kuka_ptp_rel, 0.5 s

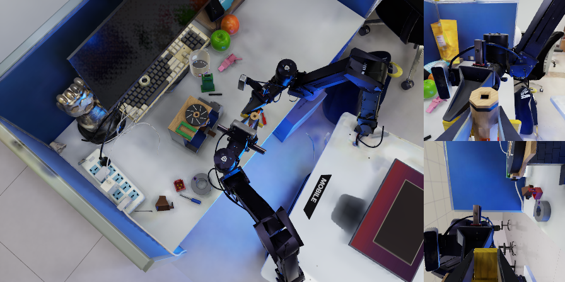R joints 10 107 46 63 -62 90, 386 -77 185, 30 95 1, 1 1 -100, 23. L joints -30 113 64 48 62 2, 351 -61 209, -1 -100 0, -100 1 1, 26. Camera 269 337 1332, 14 -23 -96, -86 -50 0

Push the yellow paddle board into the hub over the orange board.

R: PTP_REL {A1 0.06, A2 -0.52, A3 -0.09, A4 -1.23, A5 0.29, A6 -0.79}
R: GRIP(10.3)
L: PTP_REL {A1 -0.08, A2 0.05, A3 -0.03, A4 0.07, A5 -0.06, A6 -0.08}
L: GRIP(12.0)
